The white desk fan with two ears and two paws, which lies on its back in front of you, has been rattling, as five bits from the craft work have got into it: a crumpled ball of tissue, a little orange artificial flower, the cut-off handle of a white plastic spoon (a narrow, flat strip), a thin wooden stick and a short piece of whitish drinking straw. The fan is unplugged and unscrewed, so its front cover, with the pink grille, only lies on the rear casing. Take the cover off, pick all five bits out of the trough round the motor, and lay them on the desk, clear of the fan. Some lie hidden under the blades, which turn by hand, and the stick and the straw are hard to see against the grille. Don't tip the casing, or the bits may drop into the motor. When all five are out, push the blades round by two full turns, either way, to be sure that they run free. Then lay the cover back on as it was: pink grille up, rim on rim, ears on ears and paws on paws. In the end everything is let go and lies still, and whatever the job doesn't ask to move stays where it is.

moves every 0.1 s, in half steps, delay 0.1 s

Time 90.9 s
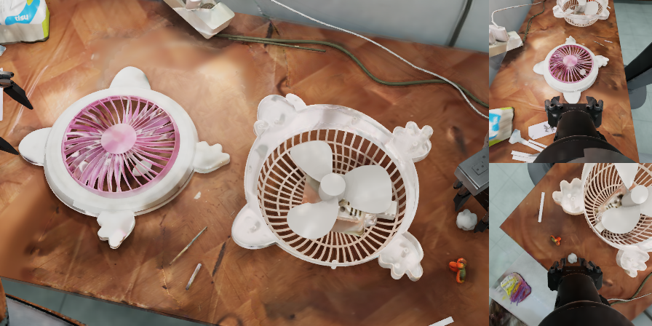C561 R587744362500600500446500584041e587622285 L409734397542591496490500400086e341607340

R501498504
R501478504
R501458502
R499434502
R499420502e515478473
R499414504e515478473
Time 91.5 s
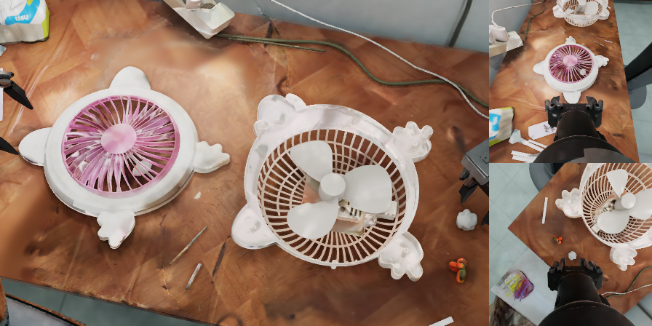C561 R587732362501600499446501584042e589618282 L409734397542591496490500400086e341607340

R495416505
R497450503
R497482503
R496502495
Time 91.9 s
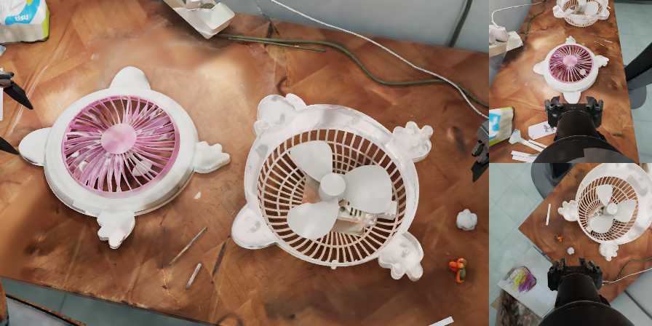C561 R587721364500600501446499584042e591614279 L409734397542591496490500400086e341607340

R499502496
R499502496
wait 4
R471494494500506500494
R443488489500510500494
R426482489501510502500
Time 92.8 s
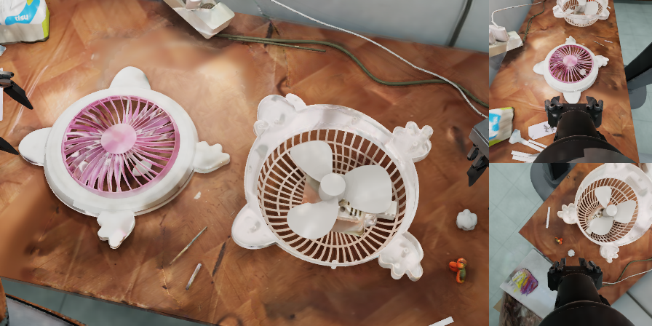C561 R582721361500600500450500587038e591614278 L409734397542591496490500400086e341607340

R453486496
R455492494500504500488
R441496489500510500489
R425496490500510500492
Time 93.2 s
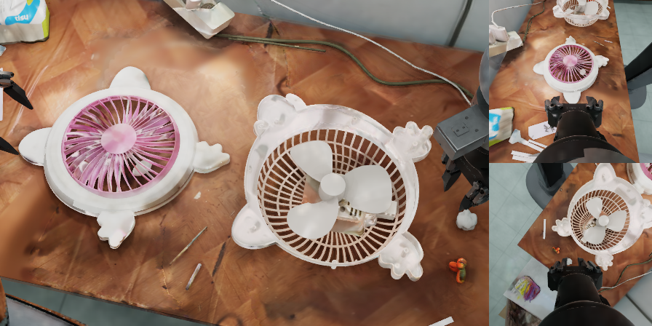C561 R573720359500600500455500589030e591613278 L409734397542591496490500400086e341607340

R451496495
R448498494502504499488
R439498490502510499488
R422498489501510502492
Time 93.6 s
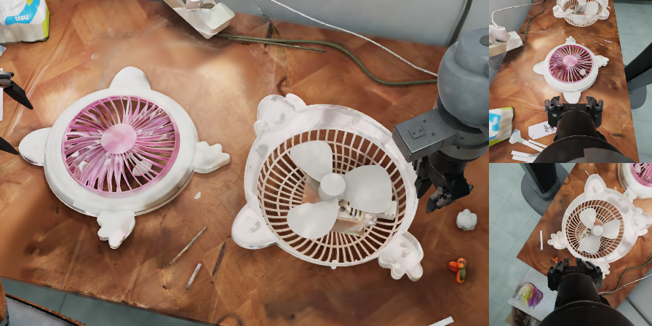C561 R562720357501600500462500592020e591613279 L409734397542591496490500400086e341607340

R450498493e494488514
R450500493500504500491e492488517
R444502493502510499491
R422504489501510502495
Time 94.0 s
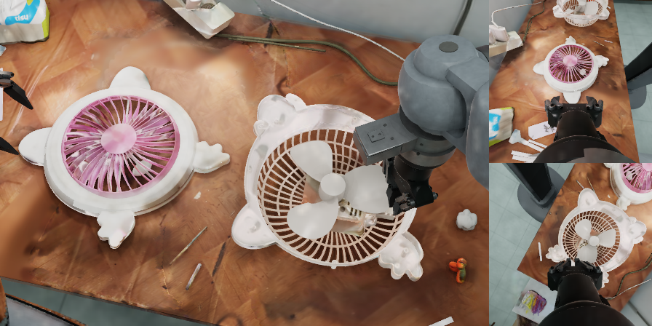C561 R551720355500600500468500595008e590612282 L409734397542591496490500400086e341607340

R452504493
R472530497500500500496
R481556499
R479570493500502500500
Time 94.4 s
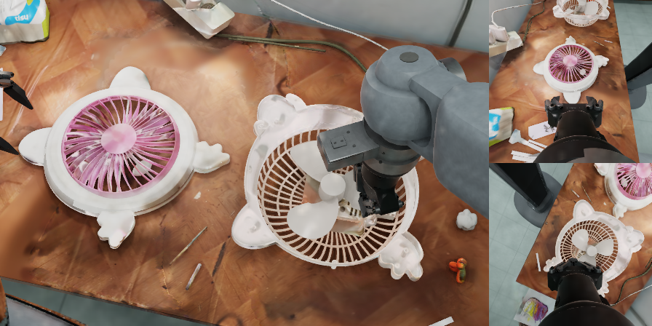C561 R541726353500600500472500596000e587615286 L409734397542591496490500400086e341607340

R467548495
R452526493
R435508506
R427502514
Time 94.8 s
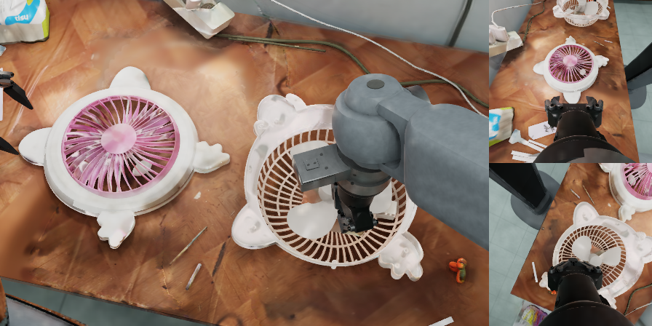C561 R534733352500600500474500596000e585619290 L409734397542591496490500400086e341607340

R435498518
R445498532
R449500549
R456498552
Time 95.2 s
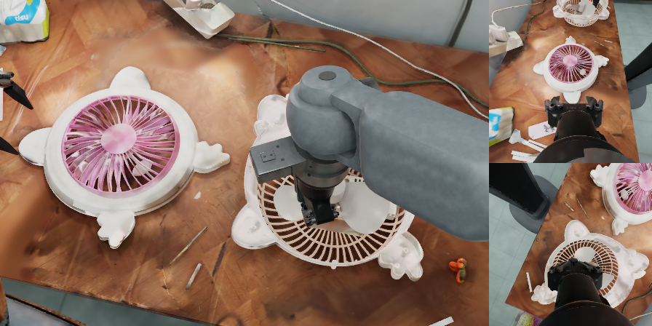C561 R522733356500600500473500596000e579622298 L409734397542591496490500400086e341607340

R472498558
R482500569
R488500568
R504498567
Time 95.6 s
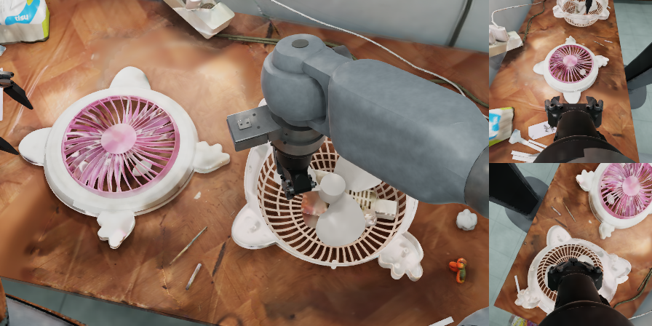C561 R516733368500600500472500596000e571623306 L409734397542591496490500400086e341607340

R519500569
R525498566
R538498556
R549498551
